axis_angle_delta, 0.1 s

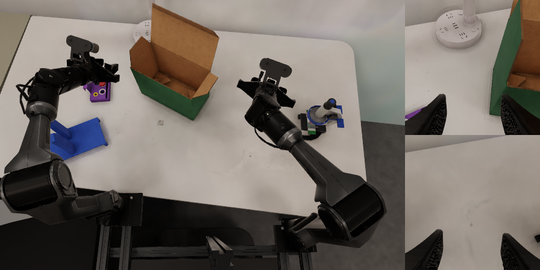R 393 -147 220, 72 -20 -67, -29 -96 -2, 51. L 414 351 215, 74 -22 -64, -26 -97 3, 47. Camera -23 2 878, 34 4 -94, 12 -99 0

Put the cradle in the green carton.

right position: -0.4 -3.5 -0.5; rotation: -0.06 0.07 -1.00 7.4; gripper: 5.2
left position: -2.4 2.4 -0.4; rotation: -0.09 0.59 0.81 6.0; gripper: 4.8
